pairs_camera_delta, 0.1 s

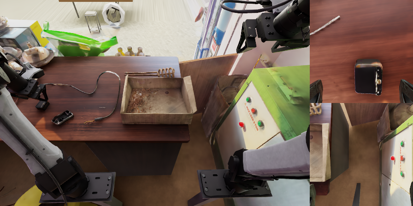R 281 -150 417, -4 20 98, 100 -3 4, 98. L -503 -23 644, -2 47 88, 99 12 -5, 83. Camera 550, 1 -62 -78

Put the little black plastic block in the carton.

R: position x=+0 y=+0 z=+0 | L: position x=+7 y=+21 z=+14 rotation rx=-1.8 ry=+0.8 rz=-1.8
